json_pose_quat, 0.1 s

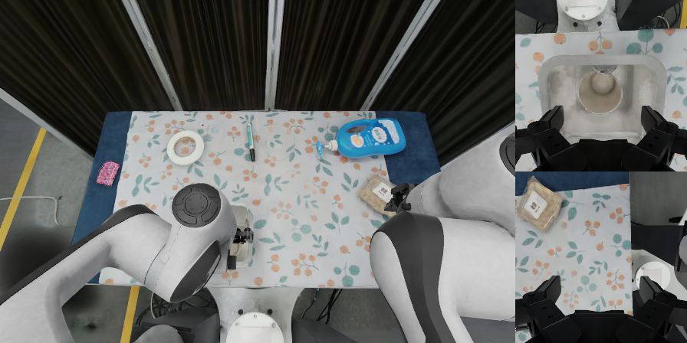R 329 -250 313, -1 -2 -100, -100 -2 1, 85. L 298 103 167, 1 0 -100, -7 100 0, 85. Camera 199 0 873, 38 5 -92, 11 -99 -1
{"right": {"position": [0.329, -0.250, 0.313], "rotation": [0.009, 0.714, -0.700, 0.004], "gripper": 0.085}, "left": {"position": [0.298, 0.103, 0.167], "rotation": [0.003, -0.035, 0.999, 0.001], "gripper": 0.085}}

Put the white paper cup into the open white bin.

{"left": {"position": [0.298, 0.102, 0.193], "rotation": [0.002, -0.035, 0.999, 0.002]}}
